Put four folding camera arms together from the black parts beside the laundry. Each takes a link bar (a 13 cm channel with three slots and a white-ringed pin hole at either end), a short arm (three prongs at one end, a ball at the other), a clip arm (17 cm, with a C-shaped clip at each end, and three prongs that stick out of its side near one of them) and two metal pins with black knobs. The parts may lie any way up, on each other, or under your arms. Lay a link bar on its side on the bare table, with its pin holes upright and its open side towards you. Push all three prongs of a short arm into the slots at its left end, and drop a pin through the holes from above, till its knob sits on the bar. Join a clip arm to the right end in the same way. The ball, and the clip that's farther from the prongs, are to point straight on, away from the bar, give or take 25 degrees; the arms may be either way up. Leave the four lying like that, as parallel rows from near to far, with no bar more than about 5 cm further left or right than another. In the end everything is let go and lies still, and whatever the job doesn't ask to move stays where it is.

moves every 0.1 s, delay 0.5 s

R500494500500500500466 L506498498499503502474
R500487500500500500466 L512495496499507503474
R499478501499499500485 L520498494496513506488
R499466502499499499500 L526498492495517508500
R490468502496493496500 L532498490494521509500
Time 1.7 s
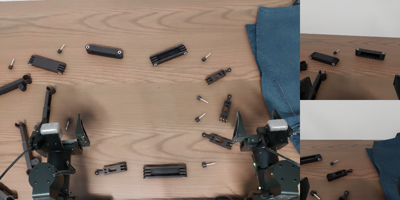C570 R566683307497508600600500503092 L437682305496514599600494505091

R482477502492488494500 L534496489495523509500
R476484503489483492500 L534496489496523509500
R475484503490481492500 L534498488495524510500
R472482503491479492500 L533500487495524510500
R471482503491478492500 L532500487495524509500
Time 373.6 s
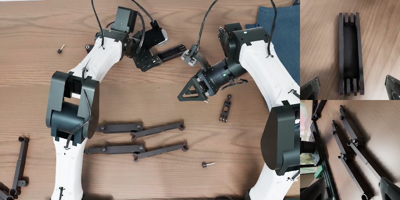C570 R519686321423559476536571561057 L500713369559578521536497407072

R479500496504496507500
R482499498503498506500
R485499498502498506500
R486498497500499505500
R486499497500499505500
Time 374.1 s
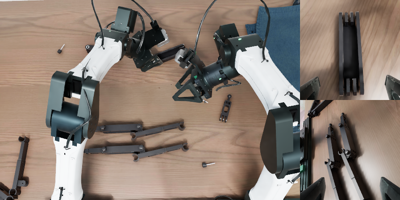C570 R514689324419556481520555581057 L500713368559578521536497407072

R485499497500498505500
R487498497500498505500
R489497498500499505500
R492497498499499504500
R493495497498499504500
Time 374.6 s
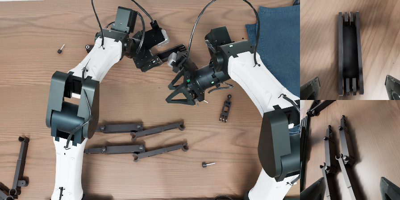C570 R509691324418555483516550585057 L500713368559578521536497407072

R493494498499499504500
R493494498499499504500
R494495498499499503500
R496497500
R498498501
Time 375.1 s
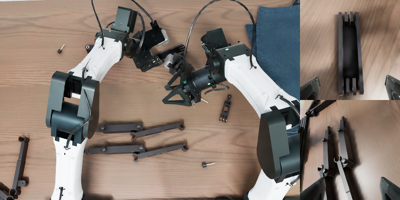C570 R507692324418555483515549586057 L500713368559578521536497407072

R499499501
hold
hold
hold
L503501502
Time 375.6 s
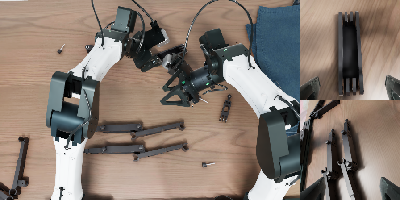C570 R506691323417552482513550585057 L500713368559578521536497407072

L505503502
L506508502
L507513502
L508515503
L507516503
L506517502
L505515502
L504513502
L504510504
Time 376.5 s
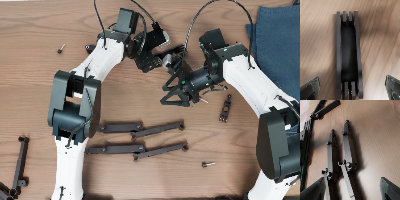C570 R505690323416551482512550585057 L502715368559578520536497407072

L504510505
L505511506
L505507507
L504502508
L503502506
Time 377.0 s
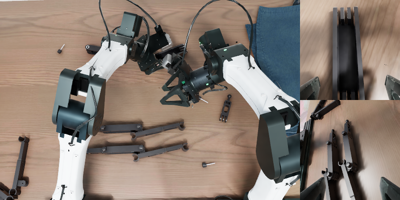C570 R505690323416551482512550585057 L504720369560578520535497406072

L503502506
L503502506
L503502506502499500493
L502502505502499500493
L500502503501499501486
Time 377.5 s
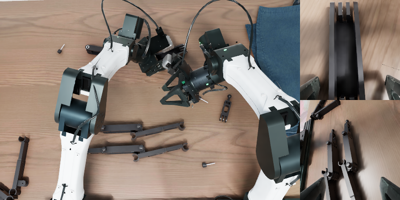C570 R505690323416551482512550586057 L504723369560578519535496406072

L499502501500500501486
L499501500500500501486
L500501499500500500486
L499501498500500500486
L500501498499500500486
L500501498499500500486
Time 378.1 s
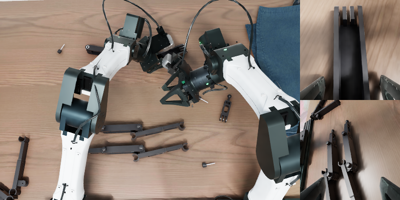C570 R505690323416551482512550586057 L505723370560577521536498407057

L499501498499500500486
L499501498500500500493
L499501498500500500493
L499501498499500500493
L499501498
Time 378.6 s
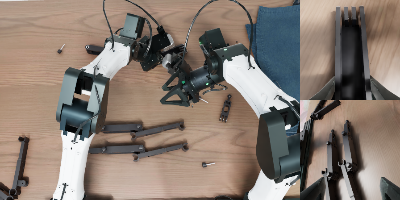C570 R505690323416552482512550586057 L505723371560577521536498407033

hold
L499492500501500500490
L499484502
L499473503503500499490
L500462505504500499490
L492451504505499499490
L486441504507498498490
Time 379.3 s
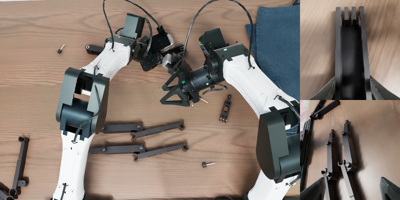C570 R505690323416552482512550586057 L505723371560577521536498407032

L477436503511499497490
L468437500512500497490
L463445498512501497490
L462451496514503497490
L464454493515506497490
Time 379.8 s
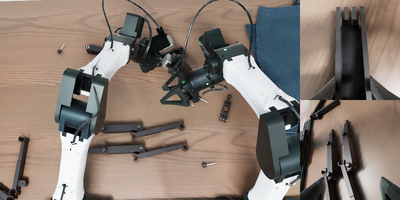C570 R505690323416552482512550586057 L504721367558579517536494407032

L470455495516507497490
L471454493517508497490
L471455487517508497490
L473458486517508497490
L478459482521511497490
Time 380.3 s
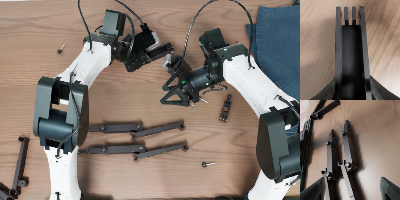C570 R505690323416552482512550586057 L492709363558578523538499408032

L483462477524513497490
L485463473526514497490
L485463474527514498490
L485463476528514499490
L485464476529514499490
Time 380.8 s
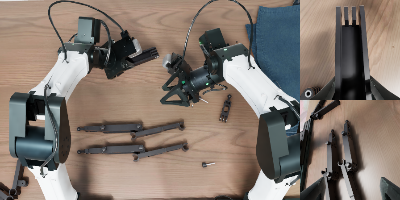C570 R505690323416552482512550586057 L479702356560575528533509406032

L485465476529513500490
L486465475529513501490
L487466475530512502490
L487466476530512503490
L499476472525514503490
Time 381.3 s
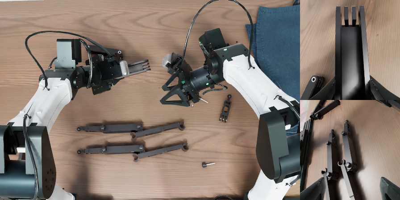C570 R505690323416552482512550586057 L472696344565566538521532408032

L512485470521516502490
L520492468518517502490
L524500471516514502490
L528504475516513502490
L527507479512510502490
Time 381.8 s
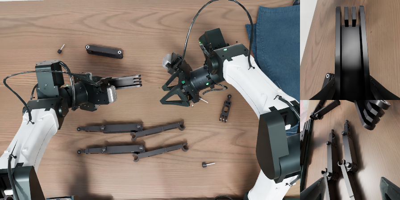C570 R505690323416552482512550586057 L466690332569555547509558419032

L520506485509507502490
L512502498512502501490
L506500509515499501490
R495503500 L504501510511497500490
R491505499 L502504507506497500490
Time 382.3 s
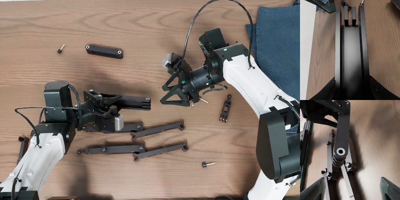C570 R505690323416552482512550586057 L474694320575550544494571430032

R490508496 L501502506504497500490
R492510494496501499500 L500499506504498500490
R495512492495501499500 L500497506504498500490
R496514490494501498500 L501496506504499499490
R496514490494501498500 L502497506504499499490
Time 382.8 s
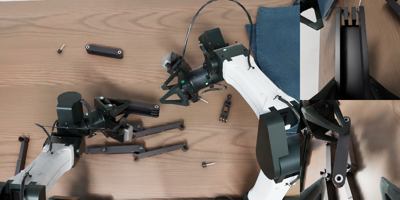C570 R504690324416552483512548587057 L479698318576544548490581442032

R495514491494501498500 L501497506504499499490
R498513491494501498500 L501497504503499500490
R501512492494501498500 L500495504
R503512492495501498500 L500494504
R503511493496501498500 L500493505
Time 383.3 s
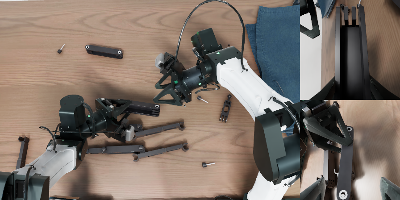C570 R500691325416551484511546588057 L479700319575542552491583445032

R503511493496501498500 L500493505
R503510493496501498500 L501493504
R502507494497500499500 L501493504
R501504497 L501494504
R501502498 L500494503
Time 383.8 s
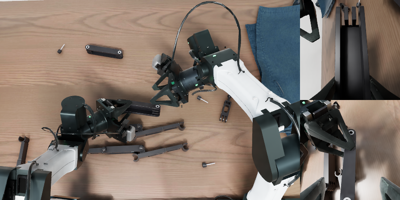C570 R498692324416551483511547587057 L480701320574542552491584446032

R500501499 L500494503
R500501499 L500494503
L500494503
L500495503
L500497502
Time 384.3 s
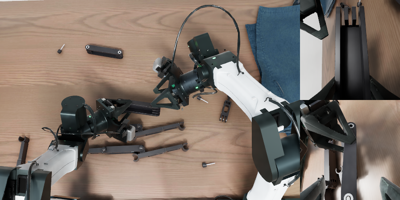C570 R499694322416552482512550586057 L480701320574542553491584446032

hold
hold
hold
R495503496499501499500
R490505493499501498500
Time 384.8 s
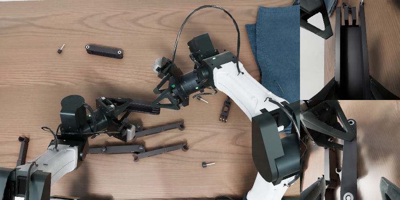C570 R499694322416552482513550586057 L480699321574541553491585447032

R488505493498502498500
R489502497499502498500
R492501500499503498500
R492501501500503498500
R495501500500502498500
R495500500
R495500501
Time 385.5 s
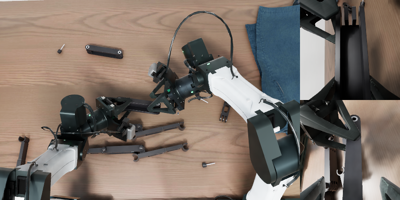C570 R496697320417552481512551585057 L480699321574541553491585448032

R495501501
R494502501
R494503502
R494503502
R497503502
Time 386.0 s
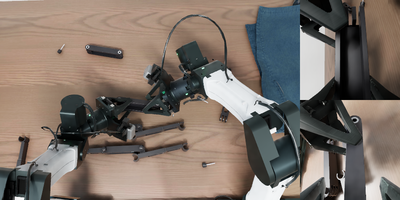C570 R493698319417553481513551585057 L480699321574541553491585448032

R499503502
R500503502499502499493
R500503503499502499493
R500503502499502499486
R500502502500502499486
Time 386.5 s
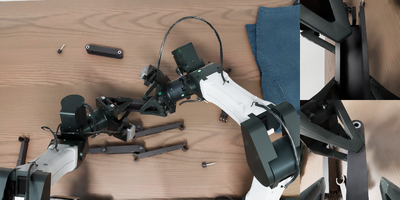C570 R490699319417553482513550586057 L480699321574541553491585448032

R500502501500501499486
R500501500500500500486
R500500501500500500486
R499500500500500500486
R500500500500500500487
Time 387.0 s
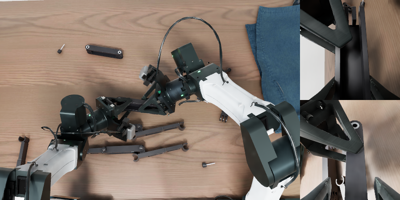C570 R490699319417553483514551585042 L480699321574541553491585448032

R499499500500500501489
R499499500500500501493
R499499500500500501493 L500500500500500500520
R499499500500500501493 L500500500500500500520
L500500500500500500513
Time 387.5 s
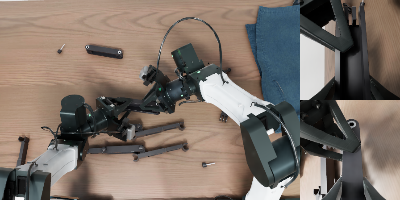C570 R490700319417554483516551585019 L480699321574541553491585448032

hold
hold
hold
hold
hold
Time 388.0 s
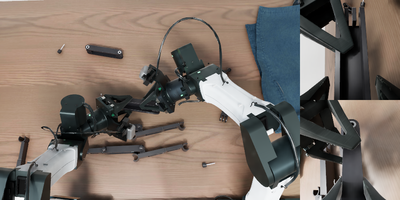C570 R490700320417554484516550585019 L480699321574540553491585448051

L494492500503499500500
L489484500506497499500
R500492501501499501490 L484481497506497500500
R500485503502500501490 L482486493504498501500
R500479505504501499490 L474482493507496501500
R500472508506501498490 L468478494509495501500
R497484502506499496490 L462480497506493502500
R494498497507497494490 L460484500503491502500
R494503497507497494490 L470488503502493502500
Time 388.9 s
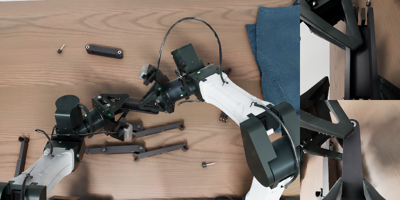C570 R489698319416551482513551585019 L477694320574538556493586450052

R491509504513496496490 L470490505498491500500
R488517511518495498490 L465494505493488499500
R490519512517495498490 L469495505494489499500
R490529509517495496490 L482495504499494500500
R487534511521494496490 L493498502
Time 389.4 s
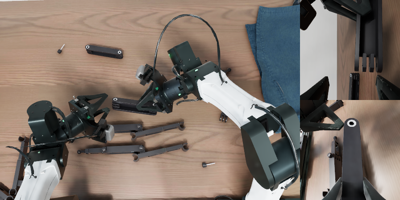C570 R488696317417552479512552585019 L463687319567536565498588453052

R486539510522494495490 L497501501
R489540508519494495490 L497501501
R494535508516496495490 L497501501
R498529511514498496490 L498501501
R499523512513499497490
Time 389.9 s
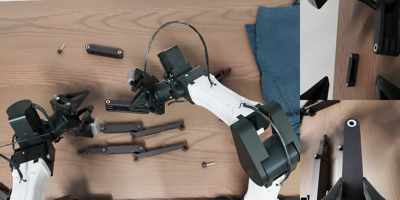C570 R481701320418555484505534594019 L453685320558540571506585447052

R500520511511500497490
R501517509509500497490
R501515508507500497490
R502511507506501497490
R502511507505501498490
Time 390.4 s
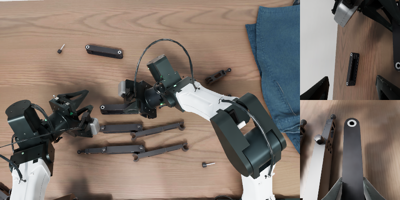C570 R476714323420559490498513599019 L452685320558540571506585447052

R501511507505501499490
R501513507504501499490
R502513505503501498490
R503509505502501498490
R503507504502501498490
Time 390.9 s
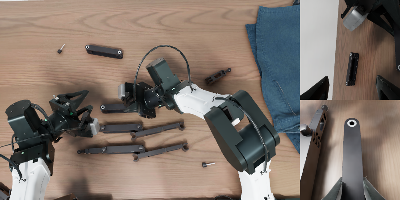C570 R475718325420559494497505600019 L452685320558540571506585447052

R503507504502501497490
R503507504502502497490
R503507504502502497490
R503507504502502497490
R503507504501502497490
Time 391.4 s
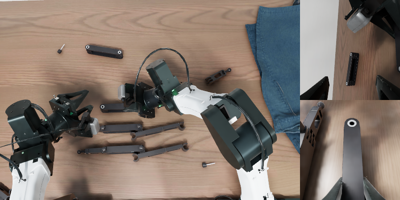C570 R475720326419558496496502600019 L452685320558540571506585447052

R503507503501501497490
R503506503
R503506503
R503505503
R502505503
R502505503
R502505503
R502504503
R502505503
R502504503
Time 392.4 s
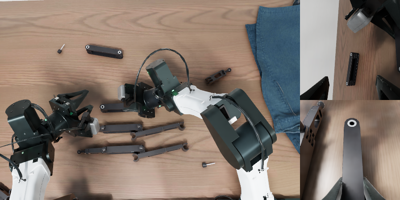C570 R475720326419558496495500600019 L452685320558540571506585447052

R502505503
R502505503
R502505503500502499534
R502505503500502499534
R501499501500501500520
R498489499
R498489499500499503500
R498489499500499503500
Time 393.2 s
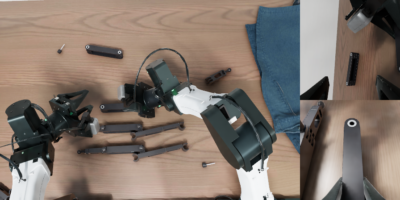C570 R475721326420560497496500600026 L452685320558540571506585447052

R498490500
R498490499
R499481502502500503500
R500473505503500504500
R500462505504500504500
R500456506505500505500
R501449508506500506500
R501444509507500506500
R500448508507500506500
R507455503502502503510
